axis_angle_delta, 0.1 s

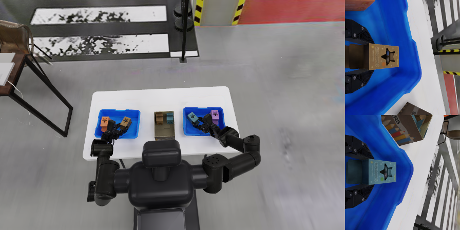R 506 -262 50, 67 48 -56, 58 -81 0, 50. L 488 295 48, 70 -35 -62, -44 -90 1, 50. Camera -140 -38 1397, 46 -3 -89, -5 -100 1

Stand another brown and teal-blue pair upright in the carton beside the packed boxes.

right position: 0.0 0.0 0.0; gripper: 4.5
left position: 0.1 0.0 0.1; rotation: 0.86 -0.50 -0.08 0.2; gripper: 4.5
